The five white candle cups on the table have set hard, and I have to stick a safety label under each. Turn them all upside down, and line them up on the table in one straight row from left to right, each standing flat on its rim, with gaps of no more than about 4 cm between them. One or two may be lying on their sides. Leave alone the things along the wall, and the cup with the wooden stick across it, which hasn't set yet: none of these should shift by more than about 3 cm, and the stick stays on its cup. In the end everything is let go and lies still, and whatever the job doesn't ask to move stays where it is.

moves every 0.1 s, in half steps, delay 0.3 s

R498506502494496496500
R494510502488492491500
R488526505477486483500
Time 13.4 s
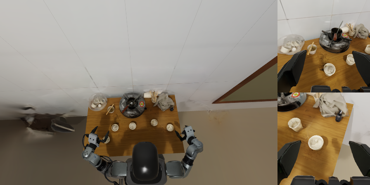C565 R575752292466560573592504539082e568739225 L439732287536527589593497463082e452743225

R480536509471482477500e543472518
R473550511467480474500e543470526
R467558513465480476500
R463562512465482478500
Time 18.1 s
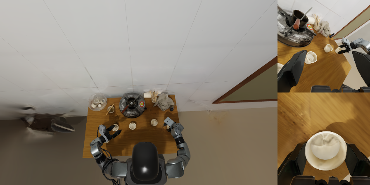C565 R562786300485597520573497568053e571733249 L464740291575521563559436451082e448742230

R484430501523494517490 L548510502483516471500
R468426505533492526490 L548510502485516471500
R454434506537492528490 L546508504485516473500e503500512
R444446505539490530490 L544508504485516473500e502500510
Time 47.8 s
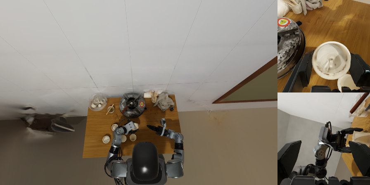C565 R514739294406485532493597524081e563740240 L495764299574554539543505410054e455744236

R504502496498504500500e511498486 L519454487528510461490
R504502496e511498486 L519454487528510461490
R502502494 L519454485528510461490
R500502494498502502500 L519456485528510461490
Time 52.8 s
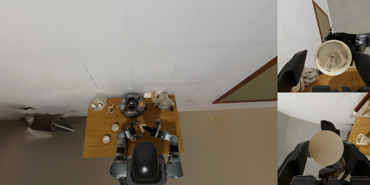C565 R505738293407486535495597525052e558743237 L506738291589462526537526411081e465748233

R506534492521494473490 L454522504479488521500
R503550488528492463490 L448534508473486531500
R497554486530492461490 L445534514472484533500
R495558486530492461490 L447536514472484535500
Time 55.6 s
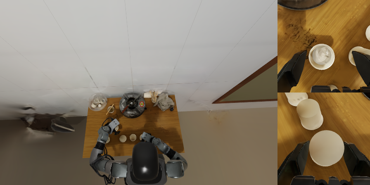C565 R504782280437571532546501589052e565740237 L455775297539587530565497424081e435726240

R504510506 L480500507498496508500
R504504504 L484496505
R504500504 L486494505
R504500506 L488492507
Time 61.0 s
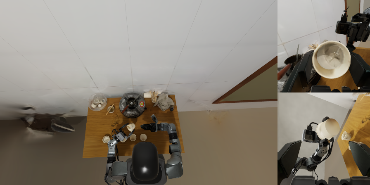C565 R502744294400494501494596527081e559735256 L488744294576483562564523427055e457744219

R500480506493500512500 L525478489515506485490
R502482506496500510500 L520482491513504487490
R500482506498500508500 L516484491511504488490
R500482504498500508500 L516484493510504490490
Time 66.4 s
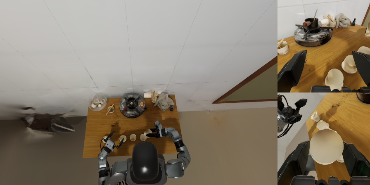C565 R514763285408538504530567568050e571735244 L462759281554522581583503444081e450732202

R536536500538500462490 L430538489467478517500
R534530500538500462490 L430536489467480517500
R530528501538500464490 L432534489467480517500
R526528501536500464490 L434532489469482515500
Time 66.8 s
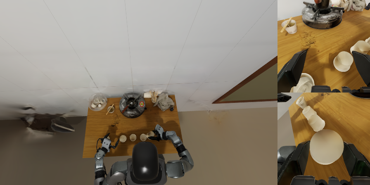C565 R519771283417554513541544580050e574734237 L452766279543543580588500453081e446728201

R520520505527500473490 L450522492479486511500
R520524505525500475490 L456516494486488509500
R520530505523500475490 L458512494488488509500
R520534503521500475490 L458512496488488509500
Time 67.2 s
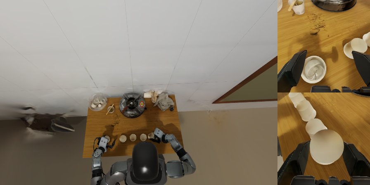C565 R522776282428565524546518587050e576733232 L443772277532561573592498461081e442726203

R516524503517500483490 L466506496492490508500
R514520501511502488490 L470504499494492508500
R514520501506502490490 L472502499494494508500
R514520503504502492490 L472500499494494508500
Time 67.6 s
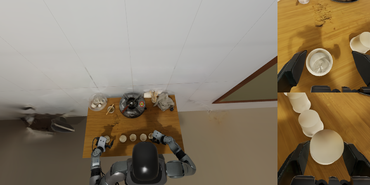C565 R523779282434569530546505589050e576733231 L440774276528566570594498465081e441725204

R514522503502502492490 L474500499496494506500e500502502
R514520503504502494490 L474500499496494506500e500504502
R514518503504502492490 L472500499496494508500
R514514503504502494490 L474500497496496508500
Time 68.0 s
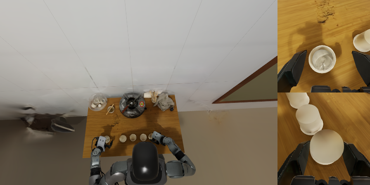C565 R523782282436570532546501589050e575734230 L438776276525569568594498467081e441725205

R514510501502502494490 L476498499500498508500
R514506503502502494490 L478496501500498508500
R514506501502502494490 L480496501502498508500
R514506501502502494490 L482494501502498506500
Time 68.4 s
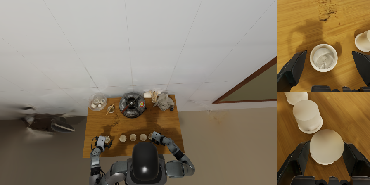C565 R523784282437570533546500589050e574734230 L437776276524570567595497469081e441726205

R514504503502502494490 L482494501502498506500
R510502502 L484496501
R508502502 L490498500
R506502500 L494500498
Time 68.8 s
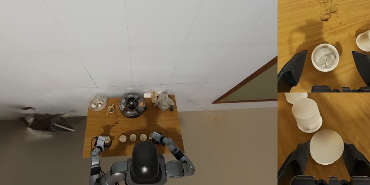C565 R524785282438571534546499589050e574734230 L436776276523570567595499469081e441726205

hold
hold
hold
hold
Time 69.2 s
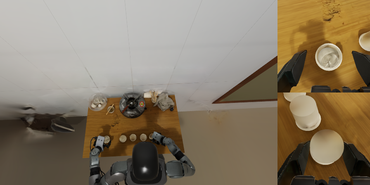C565 R525785282439571534547498588050e575734230 L435776276522570568595500469081e441725205

R500502500 L502514504
R498506500 L504528506
R498506500 L508542510
R496506498 L508548508
R496502498500498502518 L508540506
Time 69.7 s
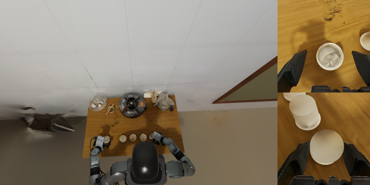C565 R525785282439571534547498588050e575734230 L434777276521570568595500469081e441726206

R496502498500498502518 L508532502
R496502498500498502515 L508520502
R496502498 L508512502
R498490496 L506506502500500498460
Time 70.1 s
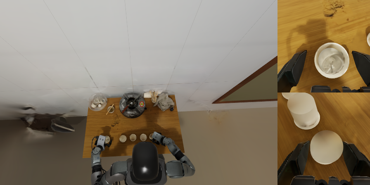C565 R525786282439571535547497588058e574734230 L435783278521571568595500469081e442730209

R502478496 L506504502500500498460
R506450492505498514500 L506502504500500498460
R510432492509498524500 L506502502500502498473
R500424496514496535515 L506502500500500498473
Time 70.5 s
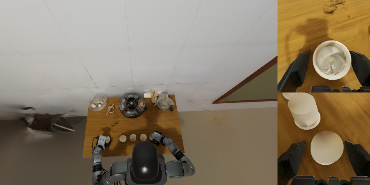C565 R525785282439571535547497588066e575734229 L435785278521571567595500469062e442730209

R490426504518494539515 L504502500500500498473
R486438503518494539509 L504492500
R490448504516496537500 L504480500498500496490
R488456503514496535500 L512454501495500484490
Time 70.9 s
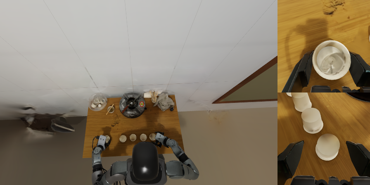C565 R526776280429561536545499589076e578731225 L435785278522570568595500469055e442730210

R486458501514496535500 L518428505493500472490
R488462499513496533500 L536430508492500462490
R490464500513496533500 L548440508490500458490
R490466500513498531500 L560456507488498453490
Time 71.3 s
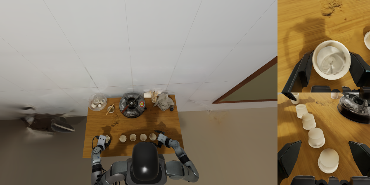C565 R523767280417541538542500591081e577731222 L437781278525571565595495469055e441729209

R490468500513498531500 L564464507488500453490
R492468500511498529500 L566468509488500453490
R494470500511498527500 L564470507488500455490
R494470500511498527500 L566470507488500453490e507522520
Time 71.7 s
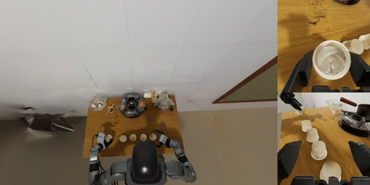C565 R521762279410522538539501592081e575733221 L445773278542568560591469471055e438726211

R492472502511498525500 L566472505488500453490e511526521
R494474502509498522500 L566472505486500453490
R494476500507498522500 L562472503486500455490
R494476498507498522500 L564472505486500453490
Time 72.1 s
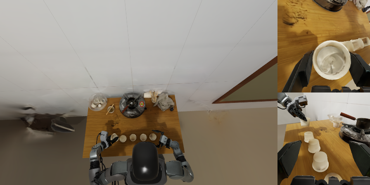C565 R519757279407505537537501593081e572736222 L456769280559559555579444475055e439729214

R494478498507498520500 L566472505486500453490
R494480498507498518500 L566472505486500453490
R494482498505496518500 L566470503486500453490
R494484498505498516500 L566470503486502453490
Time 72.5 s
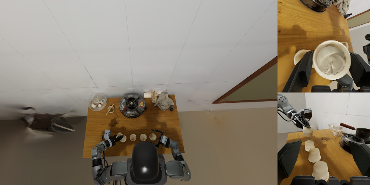C565 R518753279407492536536501593081e569738223 L467765281573545552562424480055e441734218

R496488498503498512500 L566470505486502453490
R496490498504498510500 L566470505488502453490
R496490498502498510500 L566468505488500451490
R496490498502500510500 L566468505488500451490e524516509
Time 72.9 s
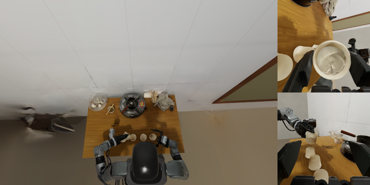C565 R517750279408482534534500594081e566739224 L478761282582529549539409488055e446738221

R496492498502500508500 L564466505488502451490e524514509
R496494498502500508500 L564466509488502453490
R498494498502498506500 L562466509488500453490
R498496500 L544474506491500468490
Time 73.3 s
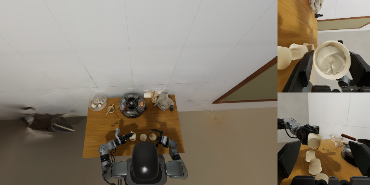C565 R516748279408477533533500594081e565740224 L490757282588510547514401496055e451743223

L536478504493500472490
R500498500 L534478506495500474490
R498498498 L536478506495500474490
R498498498500500504500 L530480505497502478490
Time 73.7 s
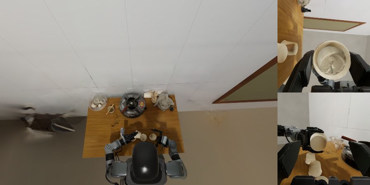C565 R516748279409475532533500594081e564740225 L499754283588494548491400503055e457745224

L524482503499502480490
L520484503499502482490
L518484503499500484490
L518486503499500486490
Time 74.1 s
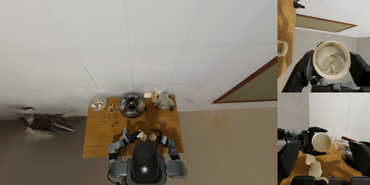C565 R516747279409473532533500594081e564740225 L504752284586485548479402507055e460747225

L518484503499500486490
L518484503499502486490
L514484503500502490490
L508488502502502492490
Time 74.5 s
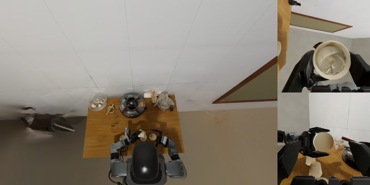C565 R516747279409473532533500594081e564740225 L506751284585480549473404508055e462747225

L506488500
L504490500e512502503
L506492500
L504492500
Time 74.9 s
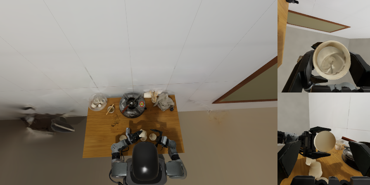C565 R516747279409473532533500594081e564740225 L508750285584477549469406509055e464748226

L502496500
L502496500
L502496500
L502496500
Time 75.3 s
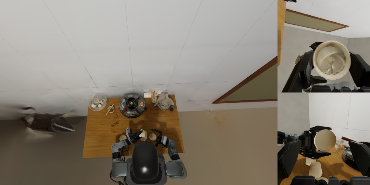C565 R516747279409473532533500594081e564740225 L508750284584476548468406509055e465748226

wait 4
R482500505
R465500512502500502500
R449504516502500502500
R447508518
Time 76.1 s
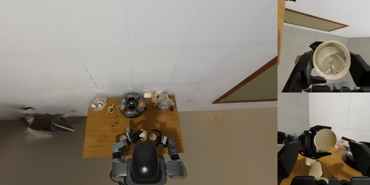C565 R515747279409472532533501594081e563741225 L509749284584475548467406509055e465748226

R455508512500498500500
R466506508
R478504505
R486502501
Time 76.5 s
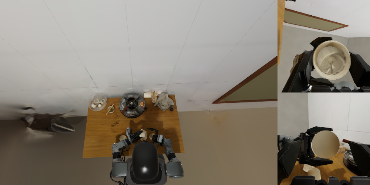C565 R508747282410470532534501594081e559743228 L509749284584475548467406509055e465748226

R492502500502500500460
R494500500502500500460
R496498500502498500460
R496498500502498500476
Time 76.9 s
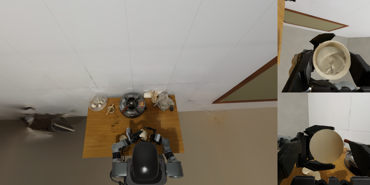C565 R505748283410470532533501594075e557743229 L508749284584475548467406509055e465748226

R496498500502498500477
R496500500502498498477
L500500498498500500514
L498502498498500500513
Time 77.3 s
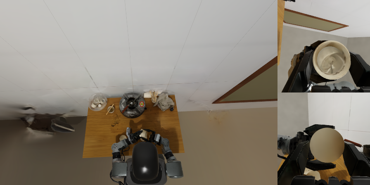C565 R504748283410470532534501594051e557743229 L508749285584475548467406508055e465748226

R506498496 L488504497500500502525
R516498497498502498490 L478510497500500502516
R538504494491506488490 L450516496498498502509
R554510492485510477490 L430522495
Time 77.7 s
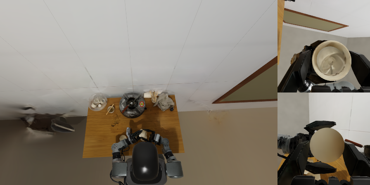C565 R504748282410471531533500595051e558743229 L508749284584475548467406508073e464748226

R544506498489508481490 L442516497
R540512502489508479490 L442514497
R546524506483512471490 L432510497
R542524504485510475490 L442512499
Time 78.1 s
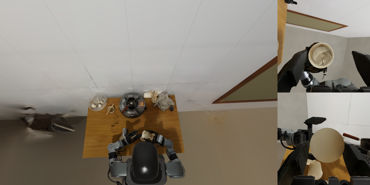C565 R510750280408481534534502594051e563741225 L500751283584475548467406509081e459746227

R538524508487510475490 L444510499e449474512
R544530512483514471490 L438508499e447468516
R558542509480514461490 L428512499
R558542511478516459490 L434510499
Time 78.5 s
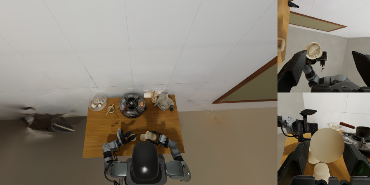C565 R516753280408497539538504592051e570737222 L491752282584475548467406509081e452744229

R558542511480516459490 L438510497
R560542511480516459490 L444510497
R562542511480516459490 L454508498
R564544511478516457490 L460508498
